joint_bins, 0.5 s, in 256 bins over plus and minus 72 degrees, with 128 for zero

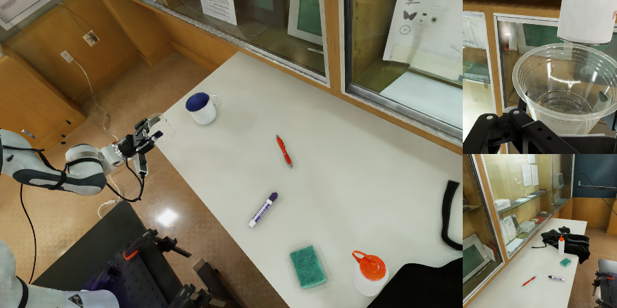R joints 89 71 -21 -96 -73 96 158, 450 395 117, 91 -40 14, 41 91 -2, 76. Camera 388 -391 714, 18 61 -78, 70 -63 -33

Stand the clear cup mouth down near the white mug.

129 129 127 128 129 129 127 220
